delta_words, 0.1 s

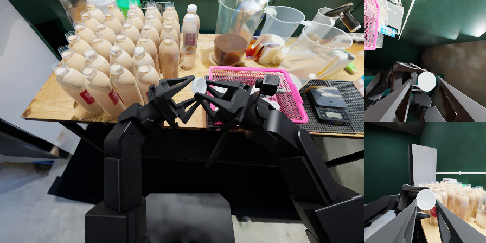R 48 246 223, -88 -26 41, 42 0 91, 37. L 30 247 227, 86 -43 29, -50 -84 23, 52. Base. Camera 508, 1 86 50, 100 -1 0

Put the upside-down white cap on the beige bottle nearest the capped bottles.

R right 0 tipaway 0 close 11 L up 2 away 1 ccw 1 close 26 B500500500
